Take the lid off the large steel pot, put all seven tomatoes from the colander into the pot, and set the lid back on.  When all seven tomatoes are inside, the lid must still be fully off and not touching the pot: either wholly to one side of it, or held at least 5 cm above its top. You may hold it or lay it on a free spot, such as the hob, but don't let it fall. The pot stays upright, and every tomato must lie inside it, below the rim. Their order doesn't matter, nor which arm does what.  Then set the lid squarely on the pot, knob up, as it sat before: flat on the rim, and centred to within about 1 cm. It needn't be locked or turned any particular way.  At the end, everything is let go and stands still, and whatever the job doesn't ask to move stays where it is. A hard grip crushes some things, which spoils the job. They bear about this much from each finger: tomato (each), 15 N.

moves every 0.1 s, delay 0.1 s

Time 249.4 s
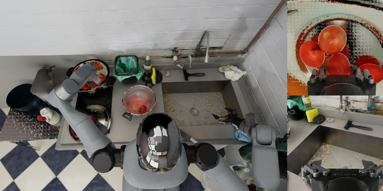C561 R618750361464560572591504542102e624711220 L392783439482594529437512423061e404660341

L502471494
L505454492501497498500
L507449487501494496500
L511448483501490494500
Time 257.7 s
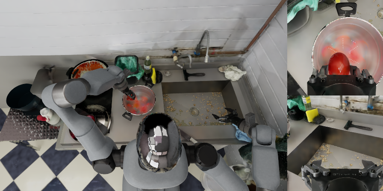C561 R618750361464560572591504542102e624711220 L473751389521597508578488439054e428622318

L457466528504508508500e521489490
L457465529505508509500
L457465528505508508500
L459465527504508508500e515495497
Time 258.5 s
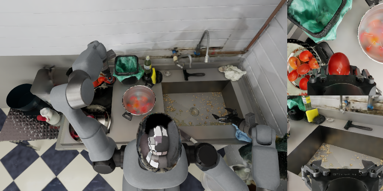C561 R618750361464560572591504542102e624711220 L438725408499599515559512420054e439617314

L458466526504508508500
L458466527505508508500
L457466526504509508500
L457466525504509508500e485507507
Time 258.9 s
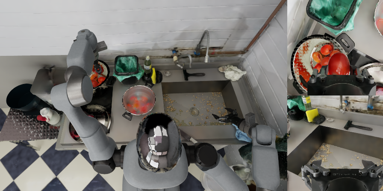C561 R618750361464560572591504542102e624711220 L420712418489597520545523414054e438618316

L456465526505508508500e482508506
L459465526505508508500
L465469523504508507500
L468473519503506506500
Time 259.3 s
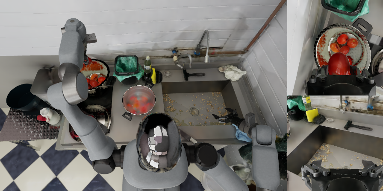C561 R618750361464560572591504542102e624711220 L403699428481594527530532410054e433620319

L480484511502503504500
L493493504
Le495501499
hold
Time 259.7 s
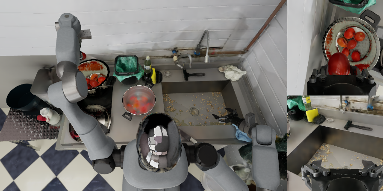C561 R618750361464560572591504542102e624711220 L397694431477593529525535409054e432622321

hold
hold
hold
hold
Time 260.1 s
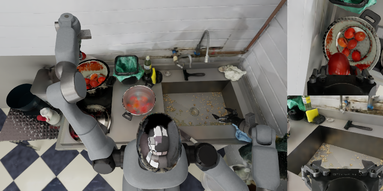C561 R618750361464560572591504542102e624711220 L397694431478593530524535410054e430623322

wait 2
L501518504500497496500e494506507
L501564512499490487500e480522523
L496620513496481478500e464542539
L487656498492473475500e455559544
L479657478490468478500e455564536
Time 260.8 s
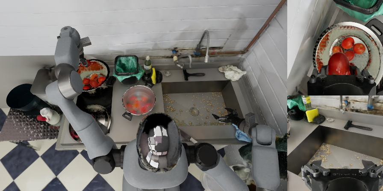C561 R618750361464560572591504542102e624711220 L396726436494597525550525417054e421633331

L478632465489470484500e463557524
L484584470492480492500e476538512
L495532488497493497500e491515504
L503503501
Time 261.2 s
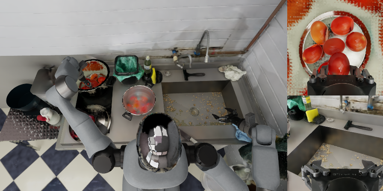C561 R618750361464560572591504542102e624711220 L388772425506599513579504438054e408653340

L502499503
hold
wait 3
L500505501
L500510501
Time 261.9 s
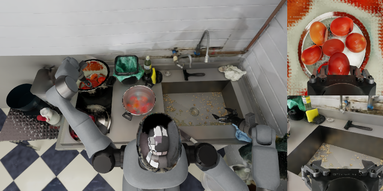C561 R618750361464560572591504542102e624711220 L389772425506599514579503438054e407654340

L500513500
L500512500e506504507
L500510499500500500514e508503507
L500507498499500501513
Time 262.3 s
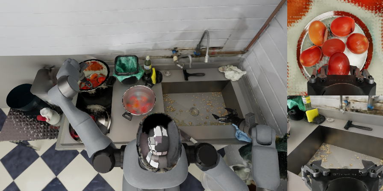C561 R618750361464560572591504542102e624711220 L389776426507599514579504438056e408655342

L499489497499500500508
L497473495
L495455496503499499500
L497448494506498496500
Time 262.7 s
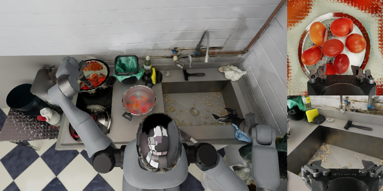C561 R618750361464560572591504542102e624711220 L389769426507599515579504438066e409651339

L498448485510497492511
L499451478513497490511e479466442
L503458466514497489515e476470431
L506464458513497489510
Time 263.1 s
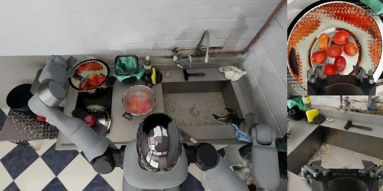C561 R618750361464560572591504542102e624711220 L388746421517593532581506442076e402638319

L509471451512497488513
L511473450513498489508
L511474450513498489511
L512475450512498489508
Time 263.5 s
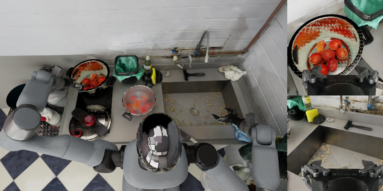C561 R618750361464560572591504542102e624711220 L390731403528581552584505447091e394633286

L510478456511498491510
L509481462509498492506
L506491478504499495500
L503500492
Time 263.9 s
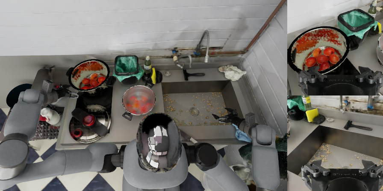C561 R618750361464560572591504542102e624711220 L393721387535569564586503450101e395633262

L502503498
L502502499
L502502499
L501502499
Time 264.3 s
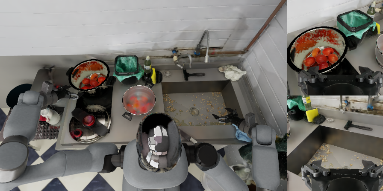C561 R618750361464560572591504542102e624711220 L393721386535568564586503450101e395634260

hold
hold
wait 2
L497502498e499501499
L491509493501500500500e498503495
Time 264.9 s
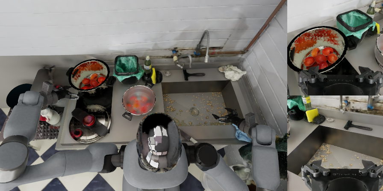C561 R618750361464560572591504542102e624711220 L393721386536568564586502450101e395634260

L483518485502499501500e497506491
L477528477503497500500e496508487
L477535470503497499500e495511485
L480542463503498499500e494513483
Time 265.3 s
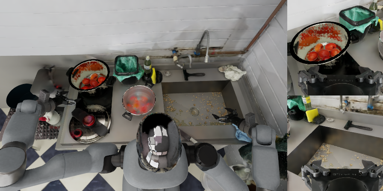C561 R618750361464560572591504542102e624711220 L386730379534566567587505451101e394637256

L486543460504498498500e494515482
L495545457504498497500e494516482
L504544457504499496500e494517483
L512541459504500494500e493517485
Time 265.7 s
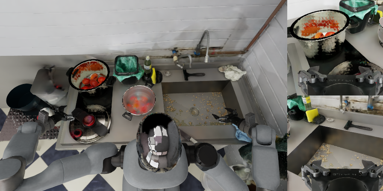C561 R618750361464560572591504542102e624711220 L381747362534561572588506453101e391643249

L517536463504500494500e494517487
L520530468504500494500e495515488
L521522474504501494500e496513491
L517515480503501496500e497509493
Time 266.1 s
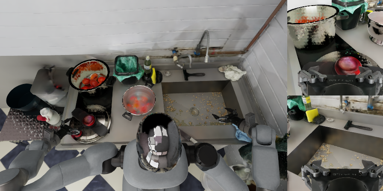C561 R618750361464560572591504542102e624711220 L388761348539553575588502453101e389649243

L510508489501500498500e499505496
L504503496e500502498
hold
hold
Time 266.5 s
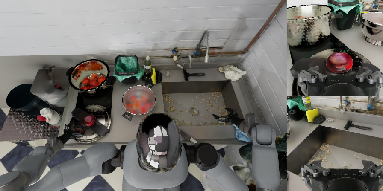C561 R618750361464560572591504542102e624711220 L392764344541550576588500452101e388651242

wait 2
L501503503
L502505506
L505506508e496514491
L505505509e497517488
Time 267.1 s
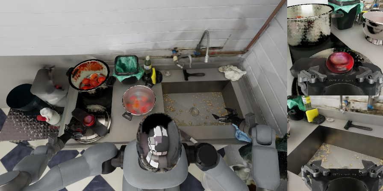C561 R618750361464560572591504542102e624711220 L393766345541551576588500453101e387653242

L506504510
L506505509
L506506508
L505505509e495512497
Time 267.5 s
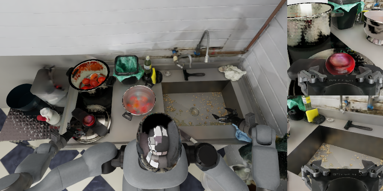C561 R618750361464560572591504542102e624711220 L395768349541550576588500453101e386657240

L506505509e495513496
L506505509
L506506509
L505506509
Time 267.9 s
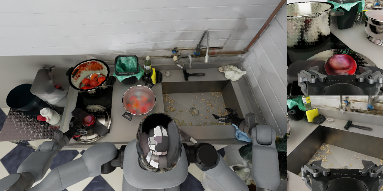C561 R618750361464560572591504542102e624711220 L396770352541550576588500453101e384661240

L505505509
L505505509
L506505509
L506505509
